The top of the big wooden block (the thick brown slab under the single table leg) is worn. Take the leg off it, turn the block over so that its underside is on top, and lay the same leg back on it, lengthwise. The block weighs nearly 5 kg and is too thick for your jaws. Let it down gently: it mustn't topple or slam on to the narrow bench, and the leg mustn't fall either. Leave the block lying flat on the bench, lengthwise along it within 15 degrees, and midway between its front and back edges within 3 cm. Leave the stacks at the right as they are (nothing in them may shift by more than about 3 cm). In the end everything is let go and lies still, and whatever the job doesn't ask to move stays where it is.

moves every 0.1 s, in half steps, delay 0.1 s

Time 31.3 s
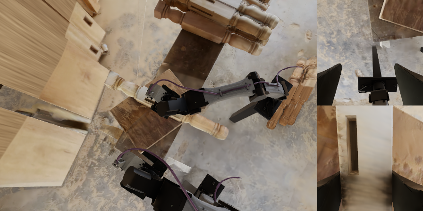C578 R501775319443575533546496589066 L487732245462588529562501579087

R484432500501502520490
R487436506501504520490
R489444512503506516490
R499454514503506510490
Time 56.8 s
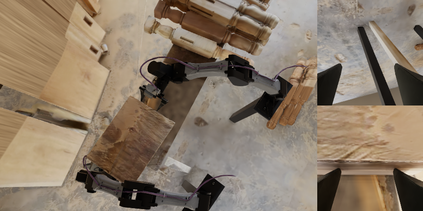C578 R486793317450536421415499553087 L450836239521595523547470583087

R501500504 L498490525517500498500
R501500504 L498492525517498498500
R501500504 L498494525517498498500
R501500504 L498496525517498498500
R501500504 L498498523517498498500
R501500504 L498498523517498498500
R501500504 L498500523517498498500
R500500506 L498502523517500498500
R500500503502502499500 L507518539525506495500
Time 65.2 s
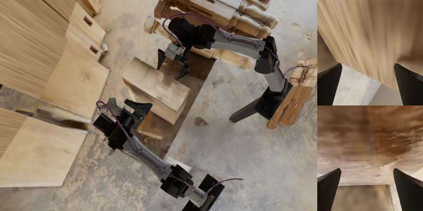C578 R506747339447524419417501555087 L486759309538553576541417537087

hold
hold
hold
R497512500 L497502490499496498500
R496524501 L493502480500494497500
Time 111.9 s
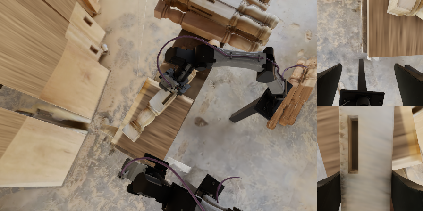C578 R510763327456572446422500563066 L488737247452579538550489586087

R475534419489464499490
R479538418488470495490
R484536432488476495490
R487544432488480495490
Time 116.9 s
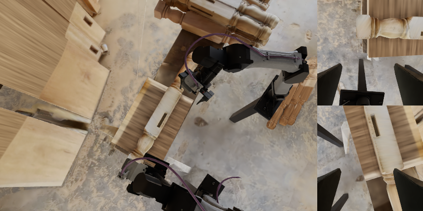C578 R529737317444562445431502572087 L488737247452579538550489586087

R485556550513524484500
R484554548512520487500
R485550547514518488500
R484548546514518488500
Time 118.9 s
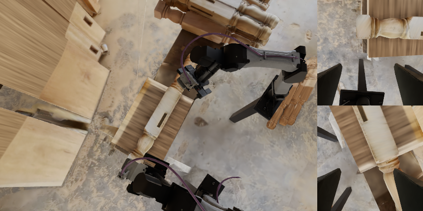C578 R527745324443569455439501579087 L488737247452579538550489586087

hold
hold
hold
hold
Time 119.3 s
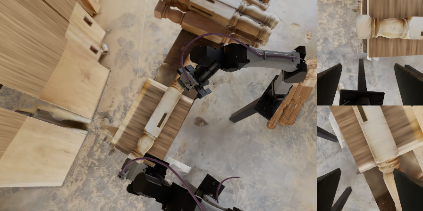C578 R527745324443569455439501579087 L488737247452579538550489586087

done
